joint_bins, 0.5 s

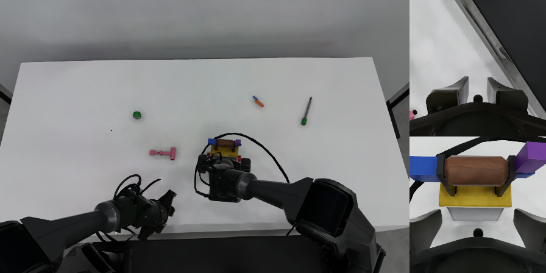R joints 52 123 -69 -43 39 -82, 288 -7 89, 49 -8 -87, -12 -99 3, 99. L joints -45 84 -21 -8 24 -92, 122 165 105, 3 -16 -99, -83 55 -11, 25. Camera 20 38 954, 38 2 -93, -1 -100 -2

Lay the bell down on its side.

125 133 129 123 120 131 254 128 128 128 128 128 128 65
